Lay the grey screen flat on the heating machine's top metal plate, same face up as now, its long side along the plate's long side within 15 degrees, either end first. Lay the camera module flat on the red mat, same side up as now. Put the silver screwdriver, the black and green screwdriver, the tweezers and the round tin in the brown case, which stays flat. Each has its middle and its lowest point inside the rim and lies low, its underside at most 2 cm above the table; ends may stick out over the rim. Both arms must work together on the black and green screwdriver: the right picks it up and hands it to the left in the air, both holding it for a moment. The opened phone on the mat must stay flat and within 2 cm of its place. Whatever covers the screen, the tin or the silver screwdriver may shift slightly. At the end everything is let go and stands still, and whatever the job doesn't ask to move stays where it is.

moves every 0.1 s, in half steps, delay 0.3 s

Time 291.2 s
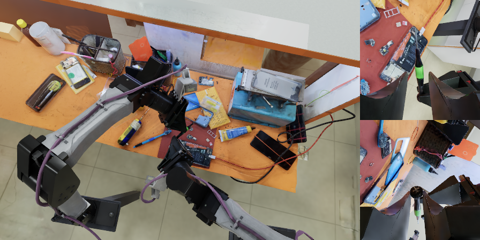C573 R490660288452549572454415527016 L504658297576562478531437429029

L510510497
L508506498
L504504498
L500500500500500500471
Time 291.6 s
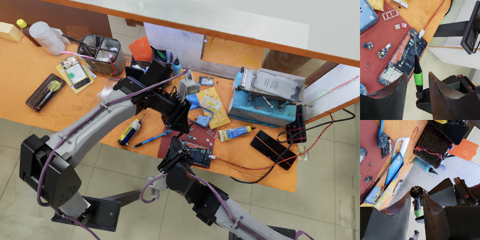C573 R490660288452549572454415527016 L506660296576562478531437429029

L500500500500500500471
L500500502500500500487
L500500502502500500488
L500500502502500500488
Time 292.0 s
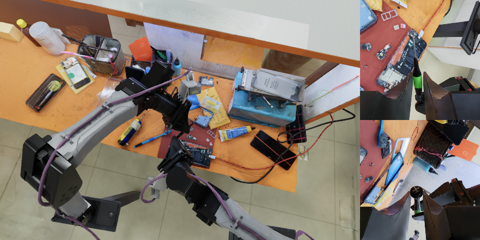C573 R490661288452549572454415527017 L506660296576561478531436430014

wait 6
R500500500500500500521
R500500500500500500521
R500498500500500500516
hold
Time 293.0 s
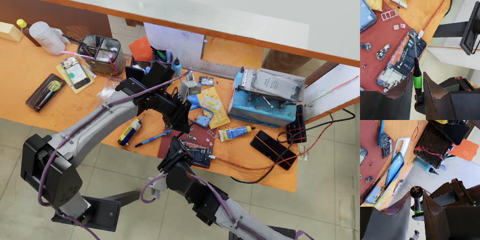C573 R490661288452549572454415527018 L507660296576562478531436430014

L500496496
L500498498
L500498498
L500498498
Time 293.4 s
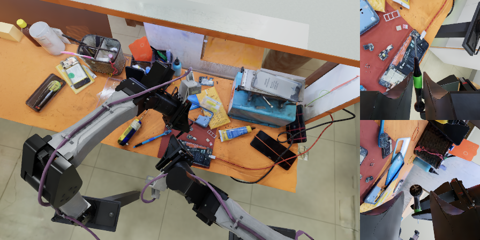C573 R490661288452549572454415527036 L506661297575562479532437429013

R513482479
R527468456
R538450440
R525456456504502508500
R537472476498512508500 L470498504502496506490
R553490485490518505500 L440500510507492514490
R565488484486522507500 L419498515513490517490
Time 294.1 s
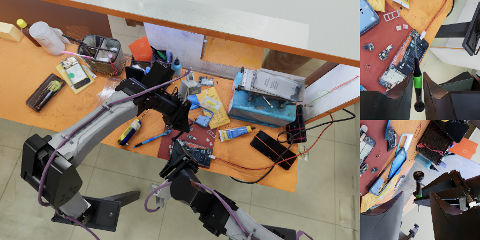C573 R493656282451550571453416527036 L506661296575562479532437429013

R550480491493520512500 L429484526519490513490
R550480491493522512500 L428476528525492513490
R562486490489524509500 L421478525525492517490
R570482490487526511500 L407484526525490521490
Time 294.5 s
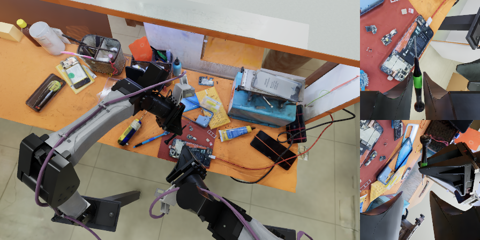C573 R500653278455554572455417534036 L499664295571567478538437432013

R548476497493522514500 L429484524523492517490
R544474497493522514500 L427486522525492517490
R552476493489524513500 L417488521523492519490
R560466492489526515500 L401488524523488523490
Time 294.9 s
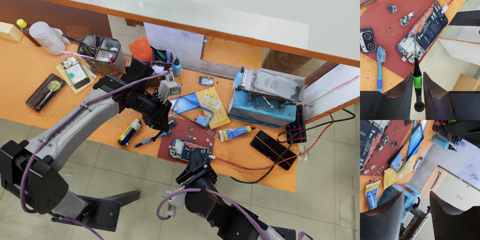C573 R509652275461558572460420544036 L487663298566573485545445430013

R536458502497520518500 L425486523521492519490
R534458500497520518500 L425488523521492519490
R542466495493522514500 L417490521521492521490
R552462493489524517500 L399490524521490523490
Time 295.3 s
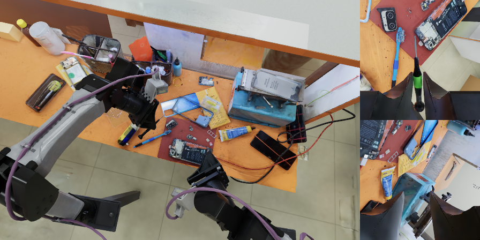C573 R519652273469564571465423554036 L475663301560579493552453429013

R532462498495520518500 L423488521519492519490
R532464496495518518500 L425490523519494517490
R540470492491518517500 L417492523517494517490
R550466491489522517500 L401492528519490519490
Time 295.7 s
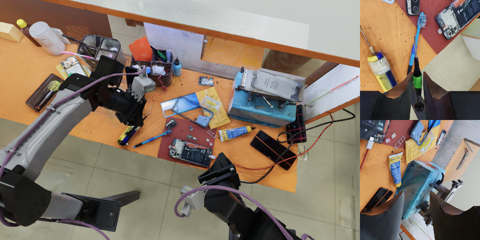C573 R527649271475567570473426561036 L464664304554584500559462428013

R528466496495516516500 L423490521517494517490
R508474500499510514500 L425490521517496515490
R498484500499504510500 L419492525515494515490
R496486502500502508500 L404494530515492517490
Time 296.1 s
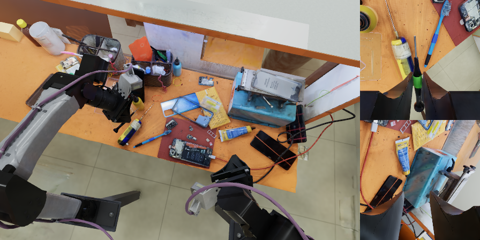C573 R535646270480570568482429568036 L452665308549587506564469429013

R494484504503502510500 L427492520513494515490
R496484504502502508500 L429494524513496513490
R496484504502502508500 L424494531513496513490
R496486504502502508500 L406498538513494513490
